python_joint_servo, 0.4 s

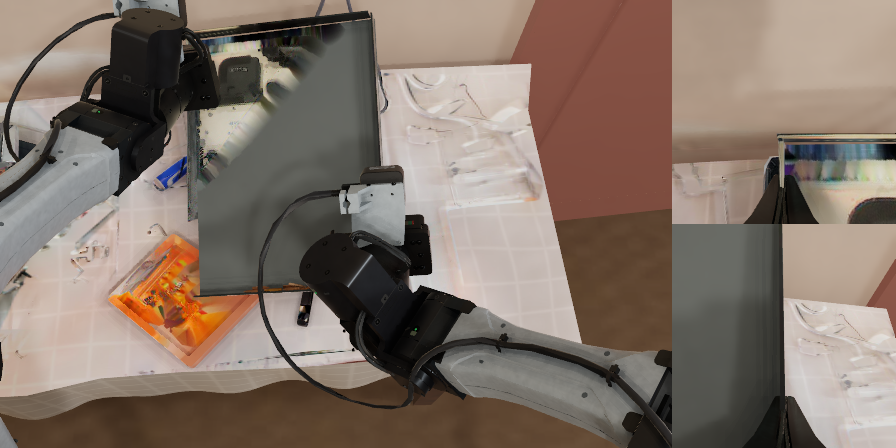R joints 55 94 47 6 53 22, 329 -73 129, 92 -8 -39, -1 -98 19, 2. L joints -20 108 75 -4 -11 -21, 511 155 140, 80 -10 -58, 1 -98 18, 2. Camera 4 -4 859, 38 -2 -93, -1 -100 2
right.servo_j([0.965, 1.637, 0.828, 0.106, 0.925, 0.389])
right.gripper.move(0.002)
left.servo_j([-0.357, 1.887, 1.315, -0.062, -0.187, -0.359])
left.gripper.move(0.002)

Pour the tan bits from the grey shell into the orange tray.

right.servo_j([0.967, 1.663, 0.901, -0.073, 0.976, 0.425])
right.gripper.move(0.000)
left.servo_j([-0.344, 1.957, 1.335, -0.040, -0.070, -0.386])
left.gripper.move(0.000)
